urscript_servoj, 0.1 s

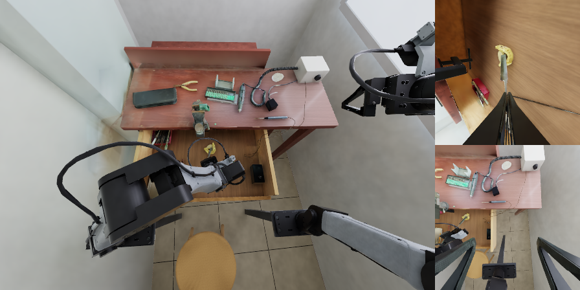R joints -14 76 99 -85 -5 -12, 268 -360 318, 48 -2 -88, -2 -100 2, 98. L joints -65 130 65 -18 -41 6, 257 18 -73, 63 19 -75, -69 -31 -65, 4. Camera 70 5 574, 39 -5 -92, -5 -100 3
servoj([-0.2376, 1.3249, 1.7311, -1.4818, -0.0901, -0.2053]) # right
rq_move(0) # right
servoj([-1.1376, 2.2667, 1.1345, -0.3088, -0.7101, 0.0991]) # left
rq_move(245) # left

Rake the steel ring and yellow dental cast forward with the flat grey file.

servoj([-1.1679, 2.2173, 1.0898, -0.3249, -0.6876, 0.0524]) # left
rq_move(255) # left
